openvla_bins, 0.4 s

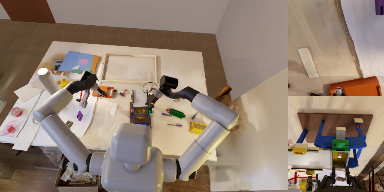R 22 58 1098, -42 51 75, 5 84 -54, 21. L -304 -6 1283, 17 40 90, -92 -27 29, 12. Camera 1152, 3 -57 -82

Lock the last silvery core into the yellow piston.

128 128 128 128 128 128 78 131 126 128 129 129 127 0
